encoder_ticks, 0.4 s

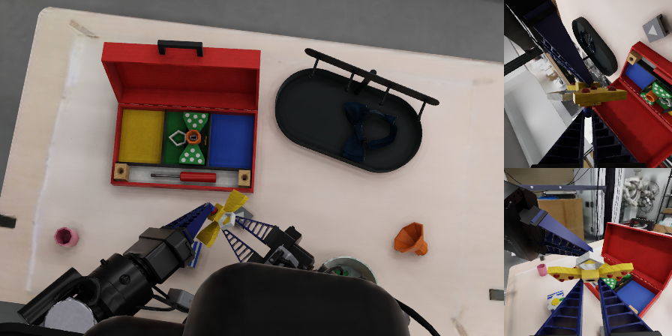R joints 11 -26 42 -96 -137 25 132, 230 60 190, 50 86 -9, 86 -50 0, 22. L joints 40 21 -16 -124 89 23 -61, 245 100 214, 71 -58 -40, 3 59 -81, 11. Camera 137 10 1222, 18 2 -98, 14 -99 0
2171,1757,2523,951,488,2338,3553,22,2503,2291,1866,641,3061,2315,1350,11

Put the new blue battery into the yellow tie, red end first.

2171,1757,2523,951,488,2338,3553,0,2501,2296,1843,650,3075,2292,1371,0
